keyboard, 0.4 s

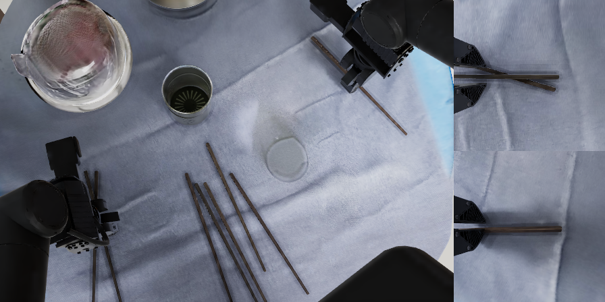R 234 1239 400, 0 100 0, 74 0 67, 9. L -219 1231 125, 0 100 0, 96 0 28, 23. Camera 1253, 0 98 21, 100 0 0

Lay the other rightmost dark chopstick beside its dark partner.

R> r1 z16
